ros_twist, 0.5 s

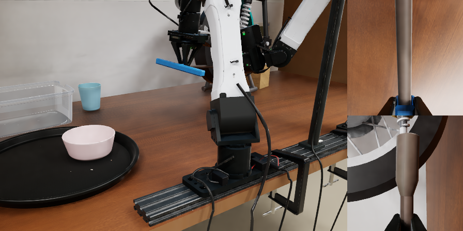R 398 -56 149, 97 -16 -20, -19 7 -98, 9. L 356 117 177, 8 7 -99, -97 -23 -9, 15. Camera -407 649 329, 80 -51 -31, -54 -84 -1

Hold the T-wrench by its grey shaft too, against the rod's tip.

right_twist: {linear: {x: -0.025, y: -0.006, z: 0.008}, angular: {x: -0.02, y: -0.01, z: -0.04}}
right_gripper: {position: 0.040}
left_twist: {linear: {x: -0.003, y: 0.020, z: 0.002}, angular: {x: 0.00, y: -0.01, z: 0.00}}
left_gripper: {position: 0.000}
